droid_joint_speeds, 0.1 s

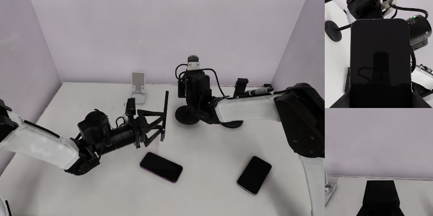R joints 41 122 84 27 41 5, 515 -93 217, 99 0 -15, 1 -100 4, 25. L joints -50 100 38 64 14 -75, 274 15 222, 43 -90 5, -27 -8 96, 72. Camera -170 4 676, 75 1 -67, 2 -100 1

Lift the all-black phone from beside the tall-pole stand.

[0.00, 0.01, -0.02, 0.03, 0.00, 0.00, 0.95, 0.01, 0.02, -0.02, 0.05, 0.01, -0.01, 0.47]
